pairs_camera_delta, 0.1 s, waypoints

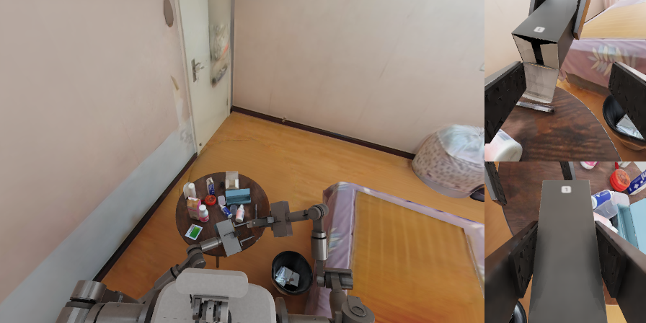R 103 324 1242, -68 30 67, -7 -93 35, 37. L 37 363 1240, 85 -15 51, 36 86 -35, 66. Camera 1858, 3 -69 -72

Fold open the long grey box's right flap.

R: position x=+0 y=+0 z=+0 rotation rx=+0.0 ry=-0.4 rz=-0.4 grip=-11 | L: position x=+3 y=+1 z=-2 rotation rx=+0.1 ry=-0.6 rz=-2.0 grip=-1
